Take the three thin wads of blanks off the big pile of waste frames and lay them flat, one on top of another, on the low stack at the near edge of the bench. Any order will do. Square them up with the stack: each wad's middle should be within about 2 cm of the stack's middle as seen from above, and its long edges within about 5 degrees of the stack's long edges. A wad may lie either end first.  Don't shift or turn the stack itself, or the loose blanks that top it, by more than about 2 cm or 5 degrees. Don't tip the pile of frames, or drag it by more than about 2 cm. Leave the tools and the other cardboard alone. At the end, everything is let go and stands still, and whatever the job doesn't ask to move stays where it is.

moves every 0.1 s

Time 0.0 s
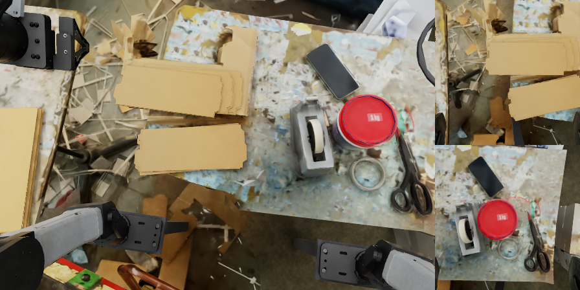C576 R581608294504589546599502487098 L427607314507589546599500485098

R490505503500500501462 L498506503499500500462
R481511506500500501462 L497513506497500499462
R467519511500501502479 L495523511495501498480
R460521514501503502500 L494531515494502498500
R453523518503505503500 L492538519493502497500
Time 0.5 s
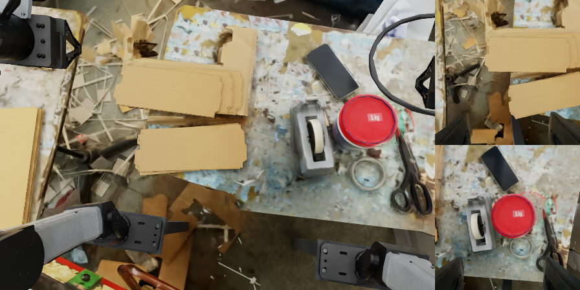C576 R568616297500591542600504493060 L426614316507591541599499486061

R449525522504507503500 L492541521493503497500
R444530525505509504500 L491544524493504496500
R440532529505510505500 L491548526492504496500
R436538533505511506500 L491551526492504495500
R433543536504511506500 L491553526492504495500
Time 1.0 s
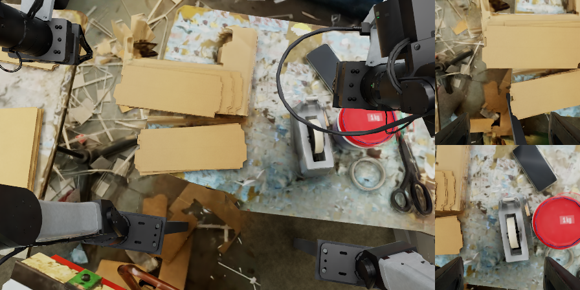C576 R541632304496591540600507494060 L421633325511596527599493485061

R430546537504511506500 L491555525491504495500
R428545538505511507500 L490556526491505495500
R428546538506511507500 L491557524491505495500
R429547537506510508500 L491557522491504494500
R431546536506509508500 L492554520491504494500
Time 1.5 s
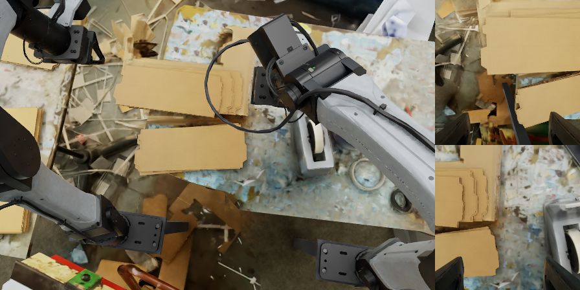C576 R515652313494592538599511489060 L417654333515598514598487484061

R432542536506509508500 L493552519492504495500
R435536537507508508500 L494547519493504495500
R438534535507507509500 L495543517494503495500
R448534529506506508500 L496539513494503495500
R456535525505506506500 L497536509494502495500
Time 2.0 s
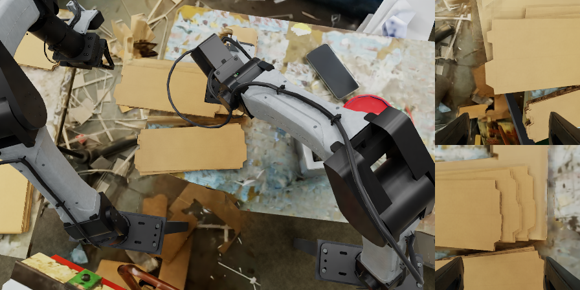C576 R489675323489591539597518485060 L414676340520598501597481483061

R468531520505505505500 L499530504494502496500
R477528516505505505500 L501525502495502496500
R487515512505504504500 L502515500496502496500
R492505511504503502500 L502508499498501497500
R495501507503503501500 L502503498498501497500
